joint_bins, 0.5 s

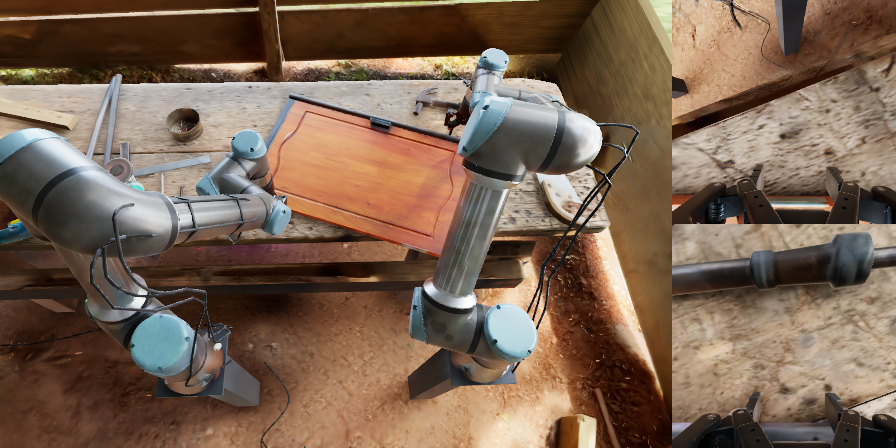R joints 72 -52 86 -124 -90 -176, 695 -441 15, 0 1 -100, -37 -93 0, 66. L joints 52 -78 128 -141 -90 -16, 427 193 18, 0 0 -100, 38 93 0, 66. Camera -194 25 1074, 47 -3 -88, -4 -100 1

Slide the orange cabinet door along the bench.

126 120 143 121 128 136 191 135 131 124 130 128 146 191
